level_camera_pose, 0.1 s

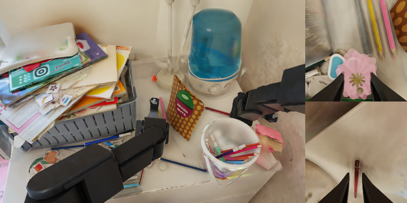R 292 744 540, -8 90 42, -30 38 -87, 21. L -7 748 454, -7 91 41, 99 10 -5, 41. Camera 765, 0 78 63, 100 0 0
R573686385492590542470538413021 L498687364493591541599510495041

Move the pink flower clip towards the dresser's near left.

R573686385492590542470538412022 L498687364493591541599510495035
